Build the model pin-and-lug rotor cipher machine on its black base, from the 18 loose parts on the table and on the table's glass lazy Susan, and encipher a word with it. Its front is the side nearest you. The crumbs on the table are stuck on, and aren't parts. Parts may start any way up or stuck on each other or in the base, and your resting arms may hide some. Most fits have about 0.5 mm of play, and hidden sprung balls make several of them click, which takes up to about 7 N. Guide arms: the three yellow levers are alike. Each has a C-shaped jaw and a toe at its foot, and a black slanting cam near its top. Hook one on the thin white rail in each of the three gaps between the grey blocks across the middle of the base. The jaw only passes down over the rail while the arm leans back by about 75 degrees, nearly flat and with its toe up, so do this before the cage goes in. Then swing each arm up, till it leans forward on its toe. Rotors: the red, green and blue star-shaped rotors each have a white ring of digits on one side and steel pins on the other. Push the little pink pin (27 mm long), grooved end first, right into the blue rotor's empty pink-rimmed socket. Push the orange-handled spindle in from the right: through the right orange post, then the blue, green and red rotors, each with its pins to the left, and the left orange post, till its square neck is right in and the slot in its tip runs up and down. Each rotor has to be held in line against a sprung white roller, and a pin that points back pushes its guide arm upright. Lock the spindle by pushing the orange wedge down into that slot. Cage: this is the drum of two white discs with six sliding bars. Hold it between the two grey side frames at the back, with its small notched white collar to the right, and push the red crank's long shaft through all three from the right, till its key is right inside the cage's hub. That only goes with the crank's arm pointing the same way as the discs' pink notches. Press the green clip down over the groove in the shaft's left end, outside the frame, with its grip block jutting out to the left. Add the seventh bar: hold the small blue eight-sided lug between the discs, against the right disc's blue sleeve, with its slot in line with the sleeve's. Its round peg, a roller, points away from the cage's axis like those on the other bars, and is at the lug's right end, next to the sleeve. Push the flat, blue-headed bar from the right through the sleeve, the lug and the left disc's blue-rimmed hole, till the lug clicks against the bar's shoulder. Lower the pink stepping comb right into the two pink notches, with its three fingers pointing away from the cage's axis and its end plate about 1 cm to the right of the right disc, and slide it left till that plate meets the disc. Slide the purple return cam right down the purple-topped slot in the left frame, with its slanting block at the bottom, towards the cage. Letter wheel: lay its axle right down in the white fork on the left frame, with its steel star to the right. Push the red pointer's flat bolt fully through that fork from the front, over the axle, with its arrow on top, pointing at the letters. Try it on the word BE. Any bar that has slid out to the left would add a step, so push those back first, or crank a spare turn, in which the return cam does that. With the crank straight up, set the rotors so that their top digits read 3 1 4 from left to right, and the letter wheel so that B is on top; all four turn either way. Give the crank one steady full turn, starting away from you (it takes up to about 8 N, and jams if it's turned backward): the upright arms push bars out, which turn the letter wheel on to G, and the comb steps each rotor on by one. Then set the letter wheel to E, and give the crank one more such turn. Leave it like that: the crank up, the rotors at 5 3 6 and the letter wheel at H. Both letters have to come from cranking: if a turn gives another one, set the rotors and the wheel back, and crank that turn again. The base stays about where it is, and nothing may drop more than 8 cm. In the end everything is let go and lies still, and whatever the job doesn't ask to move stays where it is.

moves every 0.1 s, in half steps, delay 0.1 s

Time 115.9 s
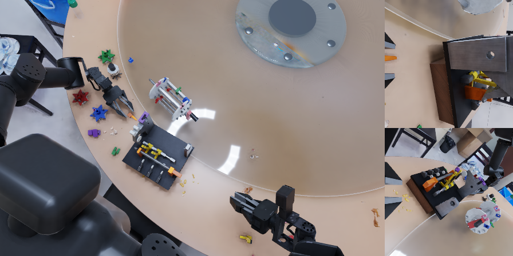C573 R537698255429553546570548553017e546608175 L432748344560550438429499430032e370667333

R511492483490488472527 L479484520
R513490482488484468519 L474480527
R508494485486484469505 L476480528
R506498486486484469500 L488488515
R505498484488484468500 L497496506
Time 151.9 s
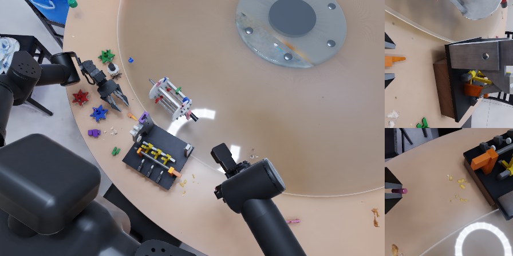C573 R525711260471595488581532549006e557639200 L428744349561550438429499430032e368666333

R462472562511488508494
R479482538507494505494
R476484537505494506494
R468480548506490508494
R459474560509488509494
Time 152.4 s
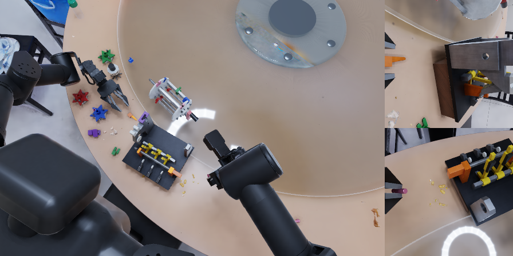C573 R518705272465593491575533557006e558639209 L428744349561550438429499430032e368666333

R476484537505494506494
R476486537505494506494e502488535
R467482549506490508494e502486544
R462474562509488509494
R476484537505492506494
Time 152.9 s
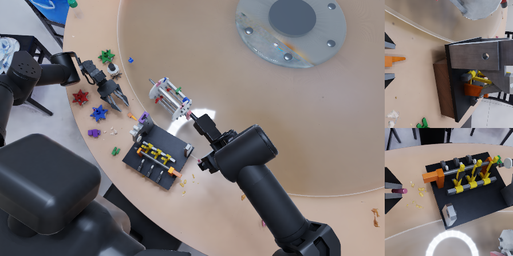C573 R510700284459591494568534565006e558639220 L428744349561550438429499430032e368666333

R476486537505492506494
R466482547507490510494
R456476559510488511494e495484547
R475486535505494506494e500478530
R479486538507492505494
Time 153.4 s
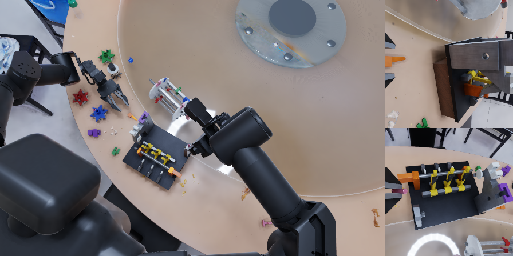C573 R502696294454589496561535571006e557638230 L428744349561550438429499430032e368666333

R468484548509490509494
R458480558510486511494
R475488533505492506494
R473488534506490508494
R465486545511488512494
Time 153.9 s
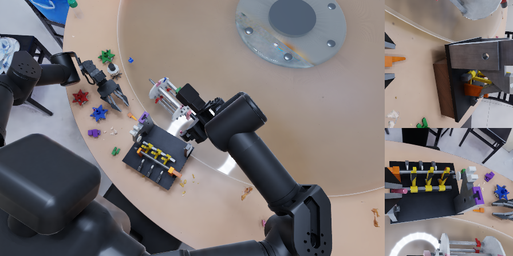C573 R494691307447585499550533580006e555637238 L428744349561550438429499430032e368666333

R460486548511486512494
R472492533506490508494
R475494526505492506494
R479496524505494506494
R479496520503494505494
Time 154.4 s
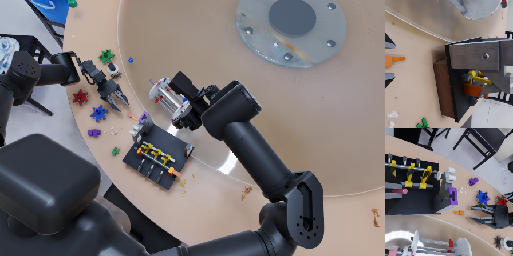C573 R488689315441581500543531585006e553638243 L428744349561550438429499430032e368666333

R481498516503494505494
R485500515502496504494
R488500511502496504494
R488500508
R490500507
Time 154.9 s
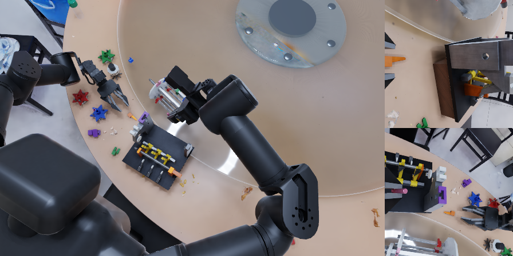C573 R485688318439579500539530587006e552638246 L428744349561550438429499430032e368666333

R489500506501498502494
R490500507502496504494
R492500506
R494502501
R495502498
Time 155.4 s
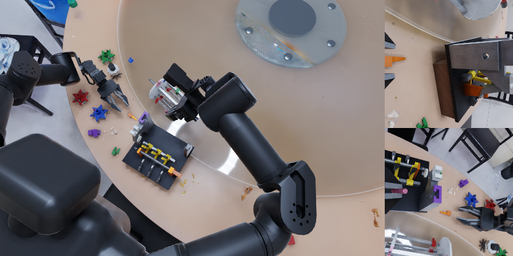C573 R484688320438578500537530588006e551639248 L428744349561550438429499430032e366662334

R497502499
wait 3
L512456498496492505512
L528412497491484509512
L542382494492484506509
L552386482492486506500
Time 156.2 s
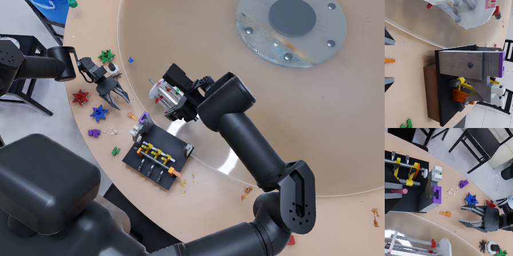C573 R484688320438578499537530588006e551639248 L433729347564551442437490423044e356650336

L557392475494488505500
L559394474496488505500
L561396470496490505500
L563398470493490504500
L567400468495490503500
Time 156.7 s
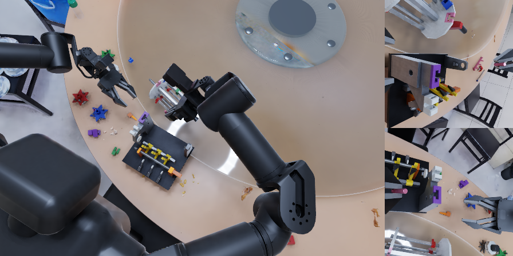C573 R484688320438578499537530588006e551639248 L446707341566551445447481418044e347635335

L566404466496490505500
L568406462494488505500
L570410461495488507500
L576420456495488507500
L582426453495486507500
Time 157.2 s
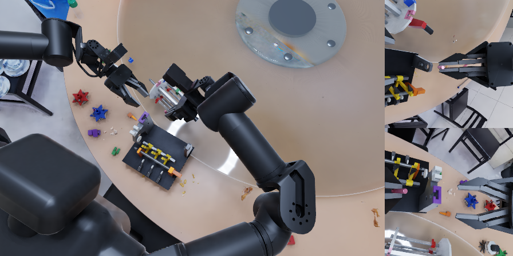C573 R484688320438578499537530588006e551639248 L464686332569553451460472413044e348627336

L547458469496494505500
L515484490
hold
hold
hold
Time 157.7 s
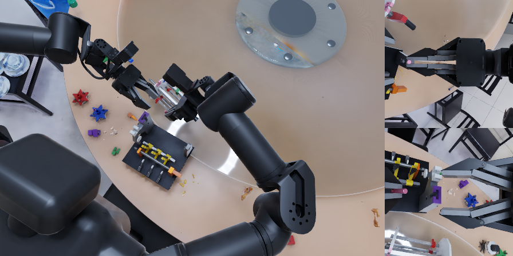C573 R484688320438578499537530588006e551639248 L470681328570553452462470412044e353625339

hold
L512514489499498498476
L524524481498498496476
L524528476498498496483
L519522484
L515518485
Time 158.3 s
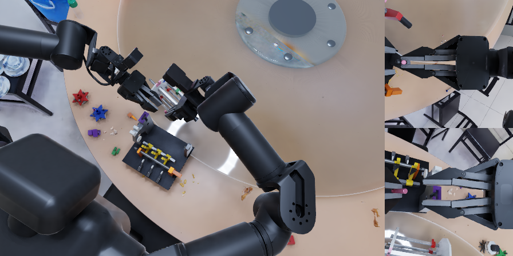C573 R484688320438578499537530588006e551639248 L475685325572551453463470412021e356626340

L514512488
L512510494
L511508494
L509508495
L509506495
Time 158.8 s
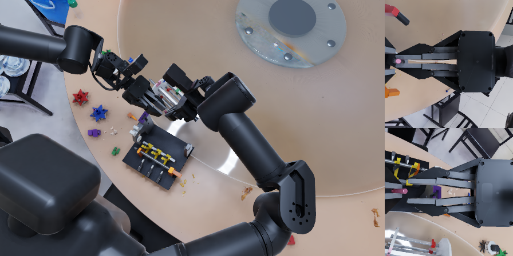C573 R484688320438578499537530588006e551639248 L477687323572551452463470412021e359627341

L509506495
L509506495
L504504498500500500480
L501502502500500500480
L500500500500500500489
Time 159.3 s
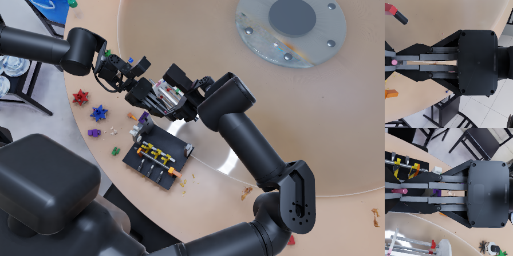C573 R484688320438578499537530588006e551639248 L479688322572551452463470412006e360628342

L500502500500500500495
L500502500500500500495
L500500500500500500495
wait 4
R500500500502500499514
R500500500502500499510
R500500500500500500508
hold
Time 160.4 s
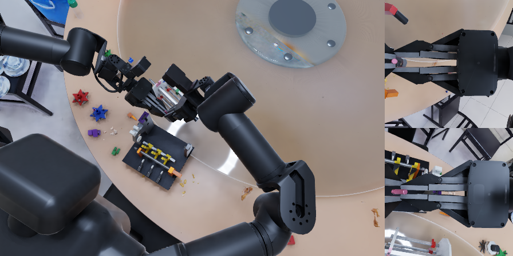C573 R483688320438578500537530588015e551638248 L479688322572551453463470412006e360628342

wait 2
R511486499
R520474499
R529466503
R530466502
R520480503
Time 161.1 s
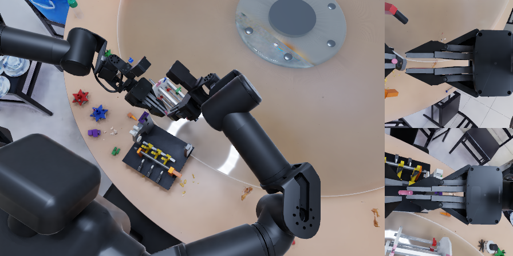C573 R488682320438578499536530588015e552636246 L479688322572551452463470412006e360628342

R508492503
hold
hold
R513510473504502495529
R524520447509504491529
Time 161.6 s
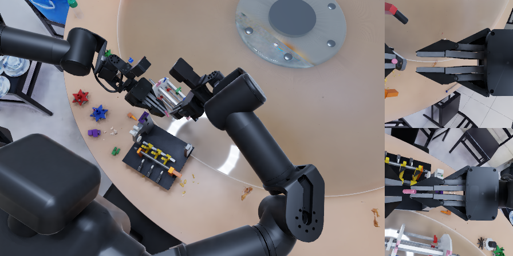C573 R489682318439579501537528589023e554635243 L479688322572551452463470412006e360628342

R528522441509506491520
R519528441508504494506
R515536438508504494500
R511540438505504493500
R507540440503502494500 L472506508505494506495
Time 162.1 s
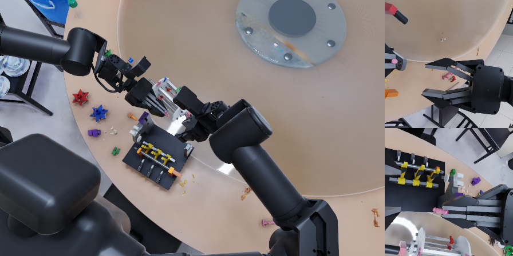C573 R495690304445583510543518589043e558636226 L479688322572551452463470412006e358628341

R505542441504502495500 L444512518510490511495
R506546443504502495500 L435512522511488512495
R505546444504502495500 L436518520510490511495
R502546443504502495500 L435522518510492511495
R503548440504504495500 L433526519508492512495
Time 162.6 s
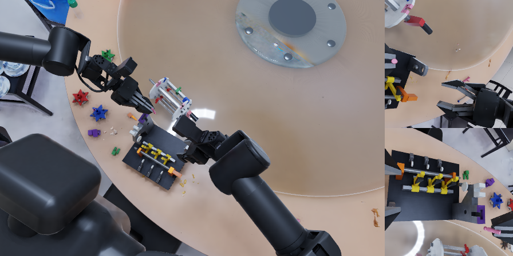C573 R496700291449585516545510589043e559637210 L463693326569562463473475407006e348627336

R500532462e496508462 L462514513505494504495
R499534462501502497500e493508465 L461518511503494505495
R498542458504502495500 L447526514505494506495
R498552445502502495500 L435532518506494508495
R497532463 L460518510503496505495
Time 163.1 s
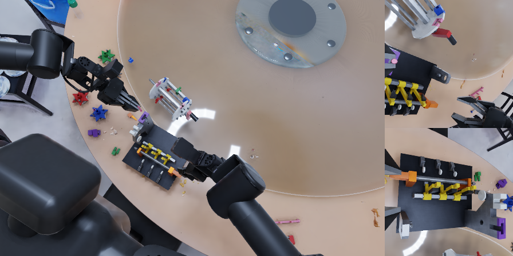C573 R497710281453586521547504588043e557637199 L450699331567568470480478404006e338628328

R493536470501502497500 L461518511503496505495
R493548470506504495500 L447526516505496506495
R489560454504504495500 L435536518505492509495
R491538466 L461522507502494504495
R494516480 L461522507502496504495
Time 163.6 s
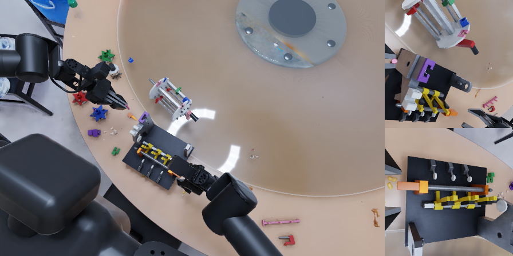C573 R495720273457587525549500587043e556637193 L439704334565572476485481403006e330631320

L448530513505496506495
L435538518505492509495
L461522507502496504495
L461524507502496504495
L448532513504496507495
